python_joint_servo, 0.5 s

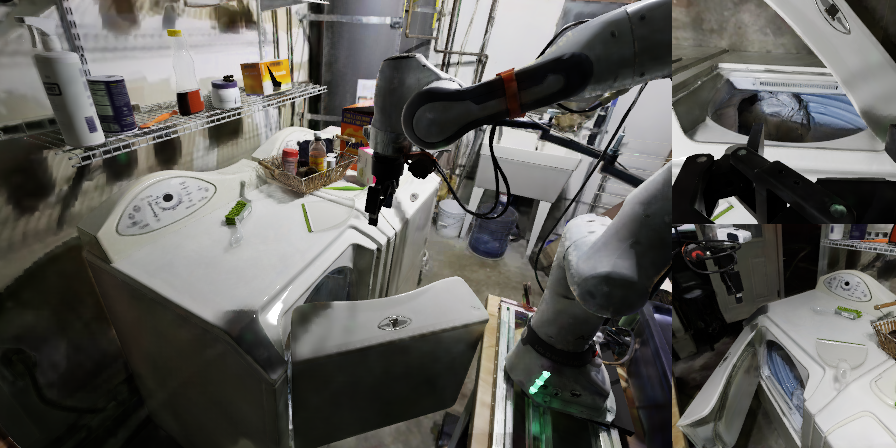R joints 0 -23 1 -138 -3 116 5, 429 -1 210, 0 -4 -100, 3 100 -4, 90. Camera 245 676 601, 34 -78 -52, -90 -43 6
arm.servo_j([-0.004, -0.402, 0.022, -2.403, -0.045, 2.027, 0.084])
arm.gripper.move(0.090)

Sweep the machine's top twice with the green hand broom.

arm.servo_j([-0.028, -0.182, 0.049, -2.234, -0.109, 2.128, 0.200])
